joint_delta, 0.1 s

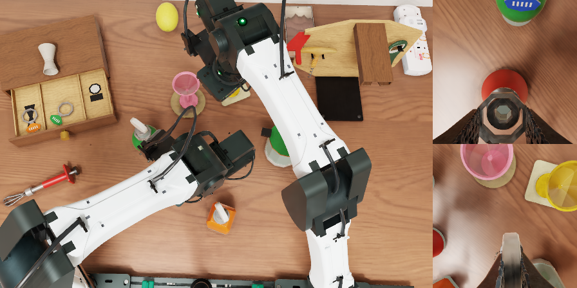R joints 28 125 129 -82 -4 -16, 404 -27 191, 15 15 -98, 69 -72 0, 11. L joints -53 100 76 -71 -23 -102, 235 60 120, 27 31 -91, 76 -66 0, 36. Camera 47 -26 869, 32 1 -95, 3 -100 0

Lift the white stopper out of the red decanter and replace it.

R500500500500500500489 L501502494508502502464
